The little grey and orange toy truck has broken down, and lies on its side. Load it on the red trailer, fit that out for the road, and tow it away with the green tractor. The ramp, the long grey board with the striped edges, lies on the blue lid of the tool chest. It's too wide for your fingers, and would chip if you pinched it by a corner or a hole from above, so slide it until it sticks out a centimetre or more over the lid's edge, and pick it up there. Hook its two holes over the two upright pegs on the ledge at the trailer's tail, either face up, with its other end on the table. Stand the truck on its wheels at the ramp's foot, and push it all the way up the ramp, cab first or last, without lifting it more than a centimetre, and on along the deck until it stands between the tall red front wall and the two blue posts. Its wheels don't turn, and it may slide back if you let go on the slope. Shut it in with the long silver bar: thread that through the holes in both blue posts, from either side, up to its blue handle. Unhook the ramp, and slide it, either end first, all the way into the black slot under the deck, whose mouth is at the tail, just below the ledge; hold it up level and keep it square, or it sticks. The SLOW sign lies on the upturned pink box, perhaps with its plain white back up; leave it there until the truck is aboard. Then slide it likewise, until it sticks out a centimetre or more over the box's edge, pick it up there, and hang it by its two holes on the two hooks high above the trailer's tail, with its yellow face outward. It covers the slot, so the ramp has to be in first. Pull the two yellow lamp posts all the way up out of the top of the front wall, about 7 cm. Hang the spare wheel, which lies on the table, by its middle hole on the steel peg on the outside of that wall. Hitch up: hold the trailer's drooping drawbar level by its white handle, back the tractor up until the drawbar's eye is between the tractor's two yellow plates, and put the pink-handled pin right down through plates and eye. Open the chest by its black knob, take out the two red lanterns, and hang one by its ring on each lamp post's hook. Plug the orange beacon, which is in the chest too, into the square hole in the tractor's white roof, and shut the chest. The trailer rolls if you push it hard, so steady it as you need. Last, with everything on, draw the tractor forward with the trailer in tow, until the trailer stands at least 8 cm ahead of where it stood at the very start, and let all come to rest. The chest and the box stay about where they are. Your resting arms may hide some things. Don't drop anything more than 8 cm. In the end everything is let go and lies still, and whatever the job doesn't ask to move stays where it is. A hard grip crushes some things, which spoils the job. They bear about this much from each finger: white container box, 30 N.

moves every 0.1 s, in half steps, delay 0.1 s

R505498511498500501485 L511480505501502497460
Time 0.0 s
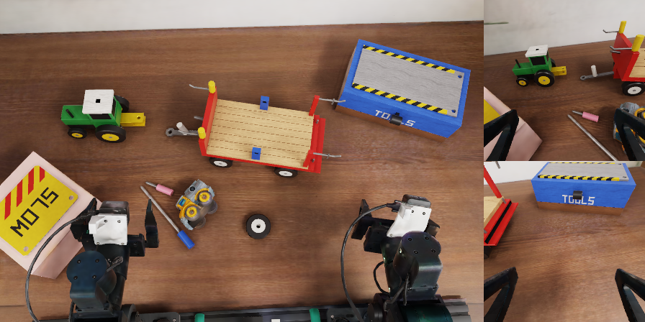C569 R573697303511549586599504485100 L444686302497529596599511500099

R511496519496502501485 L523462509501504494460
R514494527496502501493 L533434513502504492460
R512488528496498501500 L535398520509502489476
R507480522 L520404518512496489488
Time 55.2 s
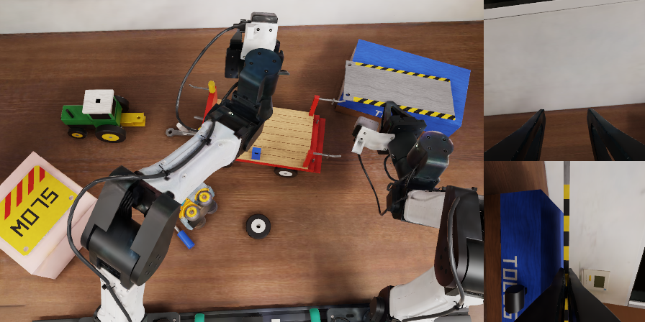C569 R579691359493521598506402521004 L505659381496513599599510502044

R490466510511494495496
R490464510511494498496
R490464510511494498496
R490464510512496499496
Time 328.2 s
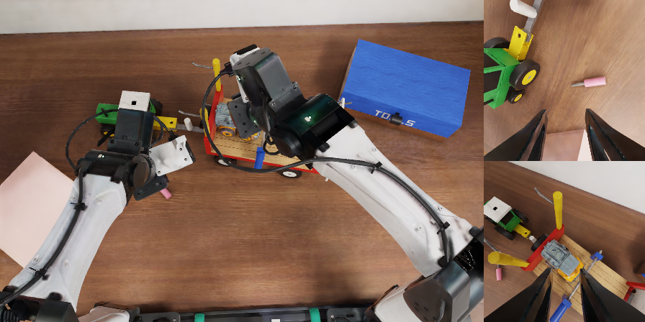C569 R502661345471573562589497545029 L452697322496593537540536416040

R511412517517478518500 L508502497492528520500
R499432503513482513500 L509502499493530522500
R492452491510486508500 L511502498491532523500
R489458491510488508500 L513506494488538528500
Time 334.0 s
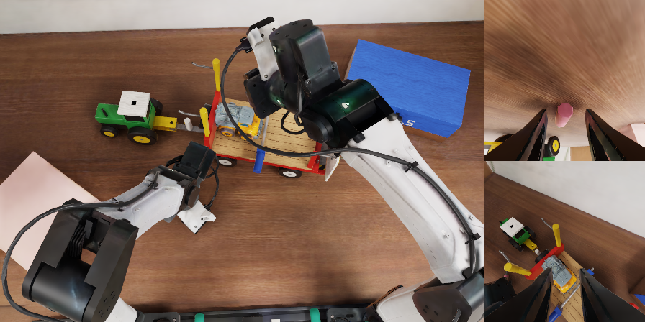C569 R505649349459565564585501553029 L455723316465589528438500422037

L500500500500500500488
L498500501500500500488
L500500500500500500488
L500500500500500500488
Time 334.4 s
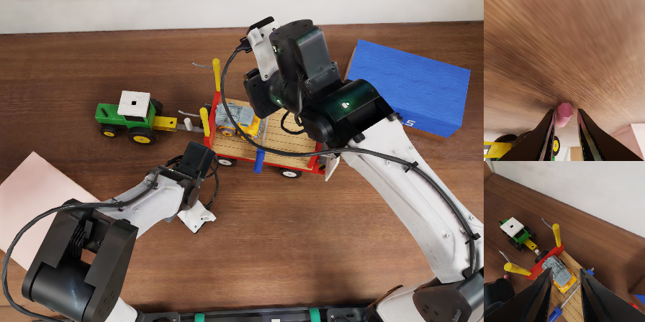C569 R505649349459565564585501553029 L455723316465589528438500422020

L500500500500500500489
L500500500500500500491
L500500500500500500492
L500500500500500500493
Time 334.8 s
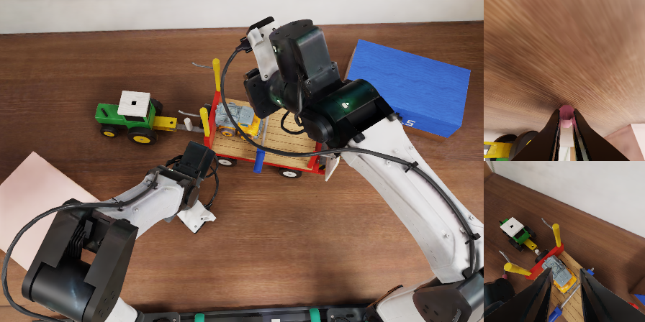C569 R505649349459565564585501553029 L455723316465589528438500422013

L500500500500500500495
L500498500500500500504
hold
hold
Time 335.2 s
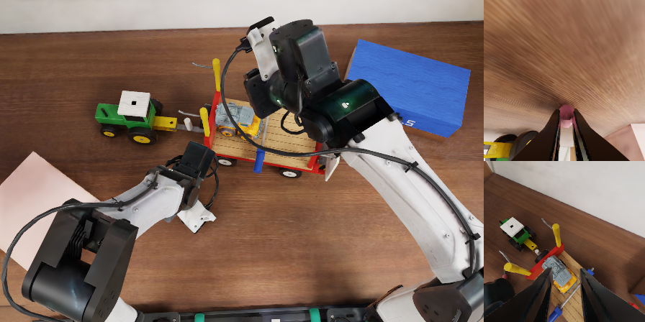C569 R505649349459565564585501553029 L455723316465589528438500422013

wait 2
L500478500
L501456502
L501442512508490487500
L506432534521480474500
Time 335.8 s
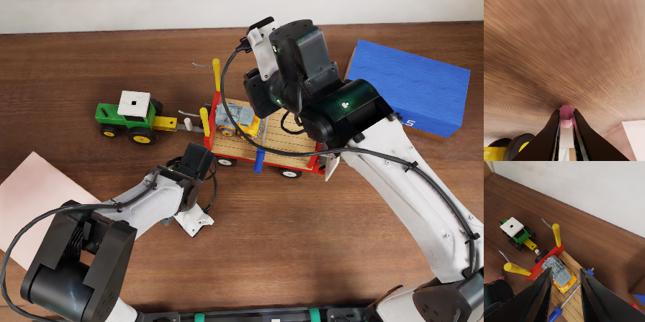C569 R505649349459565564585501553029 L453721313464590524438496422013

L508436543527470462500
L509450538525466459500
L511460534522464458500
L511462534523464455500
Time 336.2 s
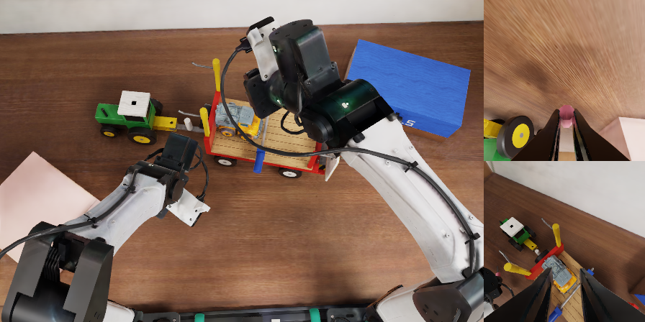C569 R505649349459565564585501553029 L452716316474593526452511413013

R494512492503500501540 L512460535526462456500
R489522483505500504540 L512458535526462456500
R483544468505500504540 L510462529523462455500
R483550454504500502530 L508466526522462454500
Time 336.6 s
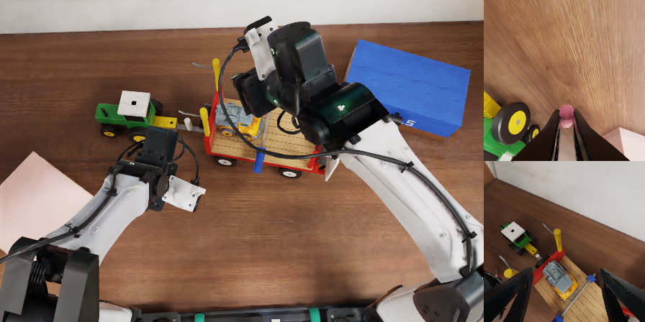C569 R502652349457562566584501554080 L451713321487594532473528408013

R485542450508500504518 L509468523522462454500
R489536452509502506505 L510470518520462455500
R492542450509504506500 L508472516517462454500
R491546451508504504500 L507470517517462454500
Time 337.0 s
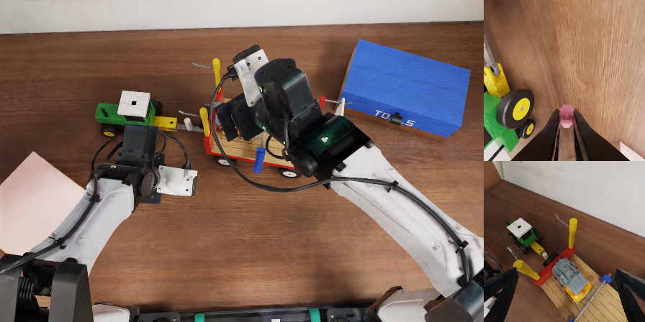C569 R497658343453555569583502555098 L451710324499592540498540408013

R491550451508504504500 L507470517517462454500
R492550452508506504500 L508470516517464454500
R492550452508506504500 L508470516517464454500
R493548454509506503500 L506470515519464453500
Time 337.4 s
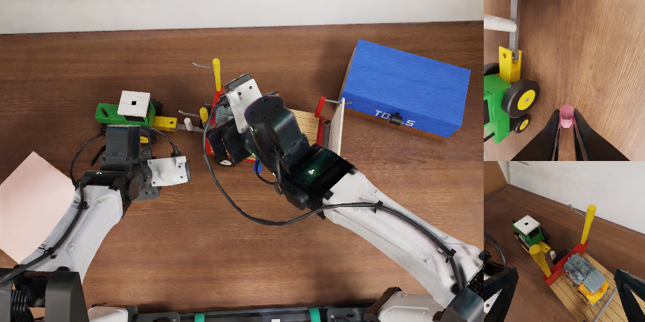C569 R492666337451549572583502556098 L450708327508587549523546414013

R496546455509506503500 L506468515519462453500
R497548456509506503500 L507468514516462453500
R498548458508506504500 L507468514516464453500
R498548458508506504500 L506468515516464453500
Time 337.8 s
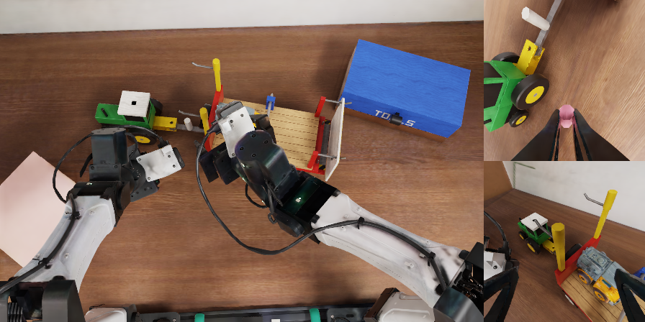C569 R488672332449542575583502556098 L450705330515579559547547425013

R499554460507506503500 L503468515516464453500
R497560461506506501500 L503468515516464453500
R497568463503506498500 L503466515513462452500
R498572465502506496500 L506466515513462452500
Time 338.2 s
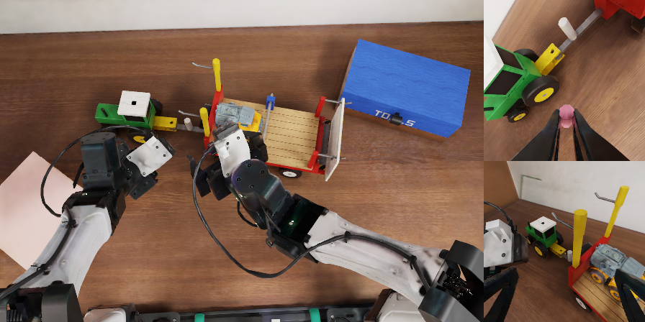C569 R484676326446533578583503556098 L449703333519570568569541440013

R506558474500506493500 L507462522514462454500
R515544483497506492500 L509460523514460454500
R518528490498504494500 L513458530514460454500
R515524490498502494500 L515456533513458455500
